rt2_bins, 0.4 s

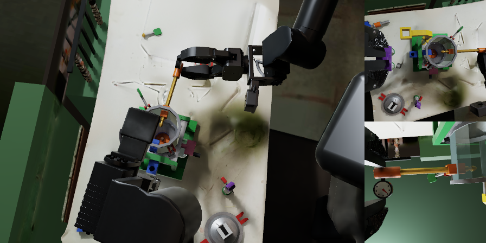R 422 -226 188, 97 24 -2, 4 -5 100, 52. L 412 109 353, -1 -25 -97, -100 7 0, 5. Camera 304 198 1105, 8 -29 -96, -97 -26 0

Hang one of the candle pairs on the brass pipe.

0 128 128 128 128 128 128 137 116 92 127 127 129 132 255
